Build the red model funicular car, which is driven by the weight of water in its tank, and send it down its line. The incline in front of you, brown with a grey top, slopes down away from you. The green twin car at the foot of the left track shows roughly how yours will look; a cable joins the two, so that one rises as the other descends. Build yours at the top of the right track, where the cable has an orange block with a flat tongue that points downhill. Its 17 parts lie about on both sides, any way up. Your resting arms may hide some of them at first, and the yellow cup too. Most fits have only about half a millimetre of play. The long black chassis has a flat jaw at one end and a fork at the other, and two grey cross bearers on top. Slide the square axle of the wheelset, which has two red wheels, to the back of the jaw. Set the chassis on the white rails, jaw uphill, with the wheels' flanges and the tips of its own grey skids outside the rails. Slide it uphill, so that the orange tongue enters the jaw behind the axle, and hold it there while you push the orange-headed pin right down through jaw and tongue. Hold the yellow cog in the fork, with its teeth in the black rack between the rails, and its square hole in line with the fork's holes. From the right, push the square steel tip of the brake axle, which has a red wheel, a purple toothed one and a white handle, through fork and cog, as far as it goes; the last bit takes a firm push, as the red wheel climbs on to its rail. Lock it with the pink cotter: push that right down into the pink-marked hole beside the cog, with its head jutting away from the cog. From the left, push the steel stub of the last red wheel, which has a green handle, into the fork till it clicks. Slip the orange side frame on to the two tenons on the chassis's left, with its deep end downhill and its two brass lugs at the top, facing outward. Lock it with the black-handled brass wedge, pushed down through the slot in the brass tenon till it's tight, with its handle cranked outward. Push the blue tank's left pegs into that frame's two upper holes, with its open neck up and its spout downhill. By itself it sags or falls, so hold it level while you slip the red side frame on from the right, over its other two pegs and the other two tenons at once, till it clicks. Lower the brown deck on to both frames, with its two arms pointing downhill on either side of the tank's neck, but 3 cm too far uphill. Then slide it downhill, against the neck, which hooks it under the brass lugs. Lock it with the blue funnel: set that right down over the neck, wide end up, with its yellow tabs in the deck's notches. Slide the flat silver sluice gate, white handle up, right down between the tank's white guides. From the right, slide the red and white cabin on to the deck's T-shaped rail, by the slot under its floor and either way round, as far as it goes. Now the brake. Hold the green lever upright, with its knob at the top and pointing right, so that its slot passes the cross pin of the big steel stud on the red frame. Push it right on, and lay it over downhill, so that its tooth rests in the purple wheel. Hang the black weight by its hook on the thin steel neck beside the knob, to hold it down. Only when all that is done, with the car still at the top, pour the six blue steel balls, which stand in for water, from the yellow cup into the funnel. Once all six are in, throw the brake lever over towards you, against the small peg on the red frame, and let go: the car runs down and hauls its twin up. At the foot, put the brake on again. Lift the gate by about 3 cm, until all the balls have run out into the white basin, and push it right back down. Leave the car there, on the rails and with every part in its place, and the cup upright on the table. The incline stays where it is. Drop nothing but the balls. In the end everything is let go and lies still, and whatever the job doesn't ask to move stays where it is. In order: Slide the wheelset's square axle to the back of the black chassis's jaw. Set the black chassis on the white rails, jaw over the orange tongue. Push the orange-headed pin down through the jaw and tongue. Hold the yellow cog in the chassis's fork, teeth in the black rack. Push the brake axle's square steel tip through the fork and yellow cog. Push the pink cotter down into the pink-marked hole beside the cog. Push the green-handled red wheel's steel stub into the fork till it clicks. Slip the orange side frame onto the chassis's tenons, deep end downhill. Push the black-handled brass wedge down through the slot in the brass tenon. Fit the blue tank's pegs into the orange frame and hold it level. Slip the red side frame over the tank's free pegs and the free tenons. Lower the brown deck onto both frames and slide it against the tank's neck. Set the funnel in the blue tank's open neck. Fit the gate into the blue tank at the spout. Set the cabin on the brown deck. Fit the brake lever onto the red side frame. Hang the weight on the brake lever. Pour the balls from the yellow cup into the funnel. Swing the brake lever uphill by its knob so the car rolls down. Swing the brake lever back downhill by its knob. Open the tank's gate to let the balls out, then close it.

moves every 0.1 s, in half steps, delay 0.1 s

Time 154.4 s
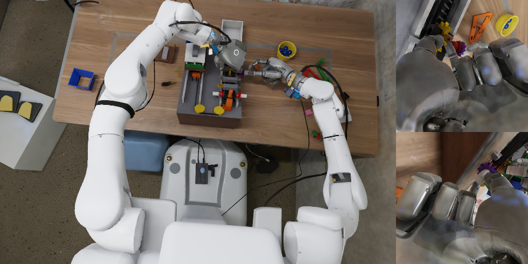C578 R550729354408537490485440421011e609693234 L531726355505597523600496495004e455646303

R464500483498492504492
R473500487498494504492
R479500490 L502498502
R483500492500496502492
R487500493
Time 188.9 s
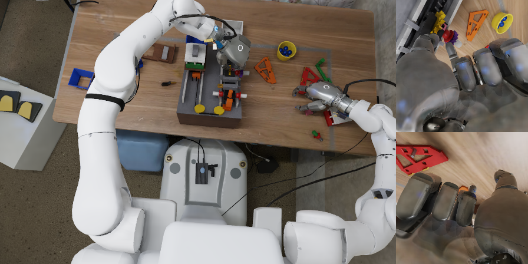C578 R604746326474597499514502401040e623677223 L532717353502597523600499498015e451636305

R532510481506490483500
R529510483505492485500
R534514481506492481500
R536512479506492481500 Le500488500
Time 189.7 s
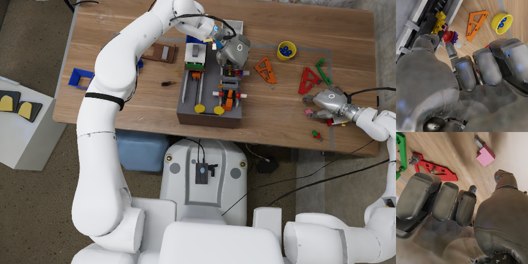C578 R616750320497600506527506404041e626672218 L532717354502597523600499498015e451634305

R515506491501496492500
R515506491501496492500
R515506493503496492500
R513506491503496494500
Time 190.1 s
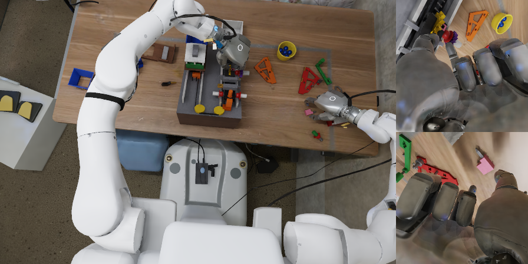C578 R619751318503600508530506405041e626671216 L532717354502597523600499498016e452634305

R511504493501498494500
R506502495
hold
R502502498
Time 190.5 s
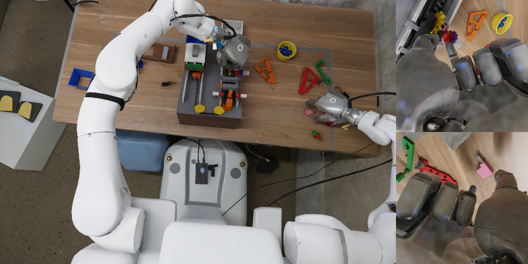C578 R620752317506599509531507405041e627671215 L532717354502597523600499498016e452634305

R504502500
R504502500
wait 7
R500512502500504500500
R501522506502506500500
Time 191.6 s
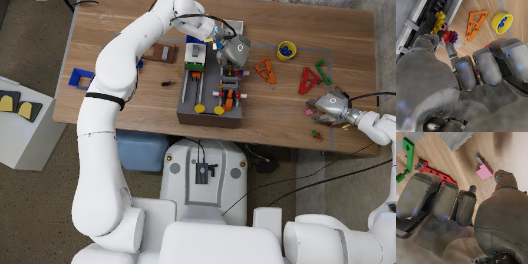C578 R621752318506599509531507405041e626671215 L532717354502597523600499498016e452634305

R498526504502506500500
R494522503500506502500
R496516502
R496516502500504502500
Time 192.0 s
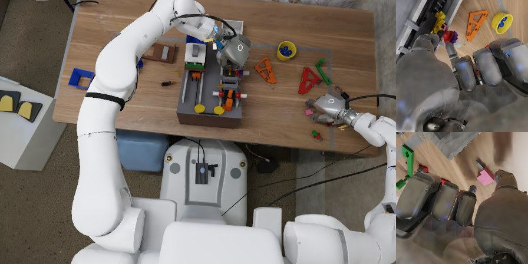C578 R621756318507599509527507404041e625673214 L532717354502597523600499498016e452634305

R498516504502506500500
R498510502
R496506500
R500504502
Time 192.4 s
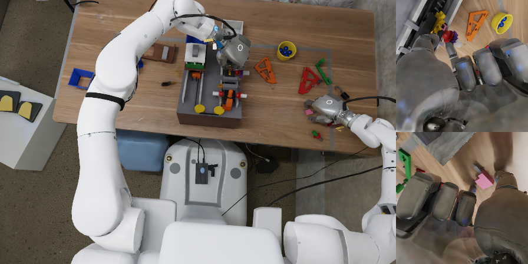C578 R621759319507599510524507403041e625675213 L532717354502597523600499498016e452634305

R500506504
R498508502
R496506502
R496506500
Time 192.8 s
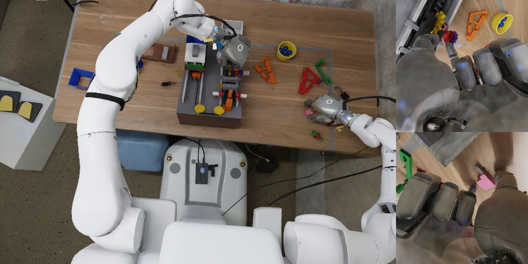C578 R621759320508599510524508403041e625675214 L532717354502597523600499498016e452634305

R498506498
R498506496
R498506496
R498506496
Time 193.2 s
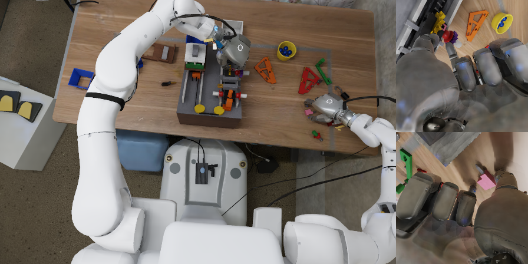C578 R621759320507599510524508403041e625675214 L532717354502597523600499498016e452634305

R498506496
R498504496
R498504498
R498504498
R498504496
R498506496
R498504498
R498504498498500500460
R498504496498500500460
R498502498500500500485
R498502498500500500486
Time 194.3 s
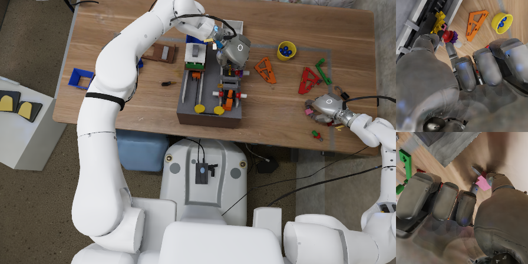C578 R621760320507599510524508403018e625675214 L532717354502597523600499498016e452634305

R498502498500500500486
R498502498500500500486
R498488498
R498472498
R500460500
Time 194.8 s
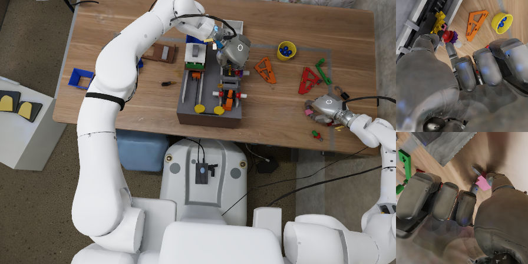C578 R621759319507599509524507403018e625675213 L532717354502597523600499498016e452634305

R500456504
R500474502
R500488500
hold
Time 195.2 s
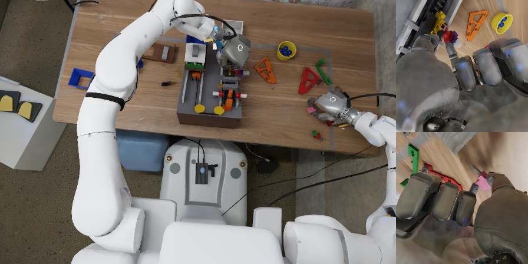C578 R621753319507599510524508403018e626672212 L532717354502597523600499498016e452634305

R498496500
R498496502
R498496502
R498496502
R498496502
R500496502
R500496502
R500496502
R500496502
R500496502
hold
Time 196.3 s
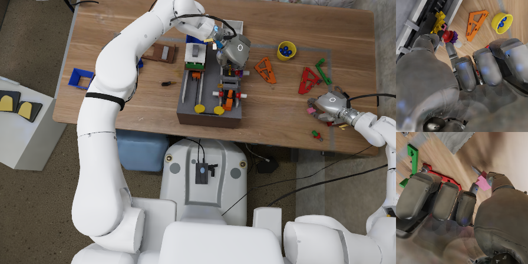C578 R621753319507599510524508403018e626672212 L532717354502597523600499498016e451634305

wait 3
L486486477498498496500
L470474455493496493500
L459464448491496491500
L464464455483492488500
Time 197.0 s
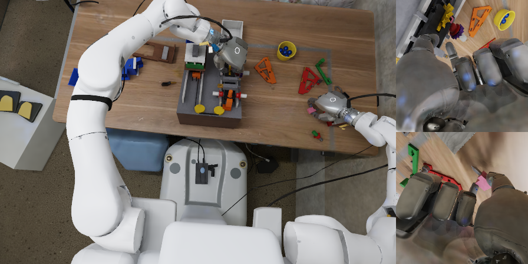C578 R621753319507599510524508403018e626672212 L528715348504598520600496500016e441633304

L470464461476488482500
L469470471472484481505
L471478473472484479505
L474482476472486479500
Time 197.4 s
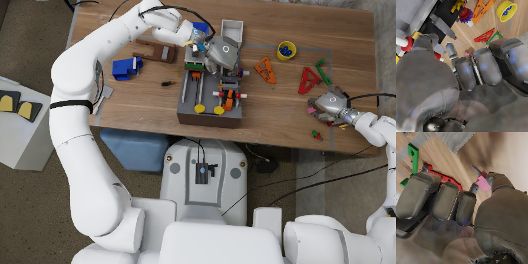C578 R621753319507599510524508403018e626672212 L523706340518598502598482511019e428634301

L476482476470486481500
L478482480470484481500
L476486482470484481500
L476488480470484481500
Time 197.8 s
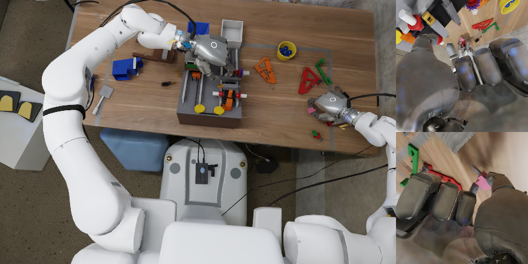C578 R621753319507599510524508403018e626672212 L519701336533593485592472525019e421638298

L478488480470484481500
L478488480470486481500
L478490480470486481500
R476482502508500499490 L482492484474488482505
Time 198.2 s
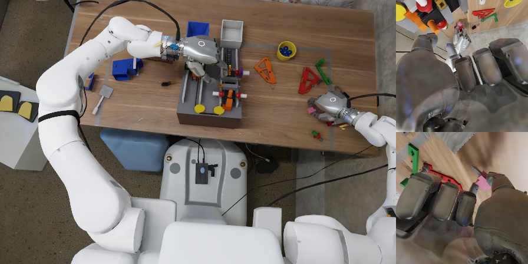C578 R621753319507599510524508403018e626672211 L516697333546584473586466539019e416642296

R452464503516500499490 L483496486479488486505
R438456500520498498490 L487494485481490486500
R463476493512498499490 L491500491487494493500
R463474495512500499490 L491498489487494493500
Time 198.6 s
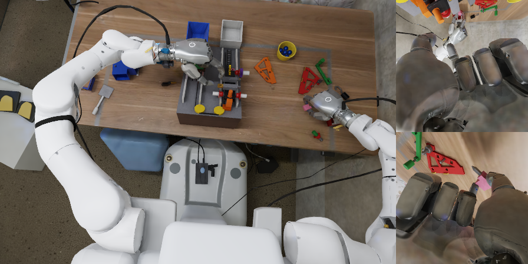C578 R613746320508598520525517405018e624674203 L514695331557575466579464550023e412646292

R454466500516502499490 L491492489483492490500
R438456500520500498490 L487492489481490486500
R462474498512500499490 L491500489487494491500
R462472498512500499490 L493498489487494491500
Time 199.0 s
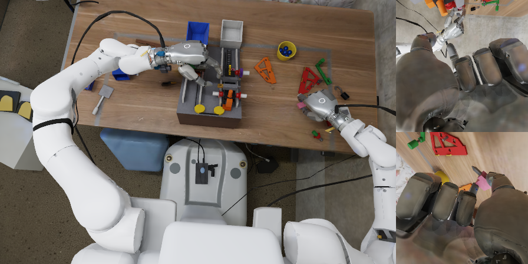C578 R604739321510595530525527407018e621676195 L512692329564567462573463557023e409647290

R454464502518500498490 L493492491483492490500
R438456502522500498490 L489494489479490488500
R462474500512500499490 L491502491487494493500
R460472498512500499490 L491500491487494493500
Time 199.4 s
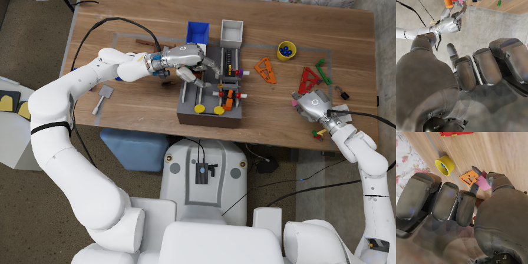C578 R595732321511591541526537411018e618679188 L511690328570558458568465565023e407649288

R454462502518500498490 L491492491483492488500
R436454500520498500490 L489492489481490486500
R458474500512500501490 L493500489487494493500
R458474498512500499490 L493498491487494493500
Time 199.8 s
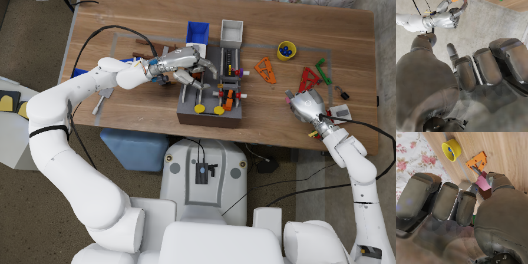C578 R587725322512585550526546415018e614682184 L510688326576548457561466571023e404651285

R450466501516500499490 L493492493483492490500
R434456500520498500490 L491492491481490486500
R456476498512500501490 L493500491487494491500
R456476498512500501490 L493500491485494491505
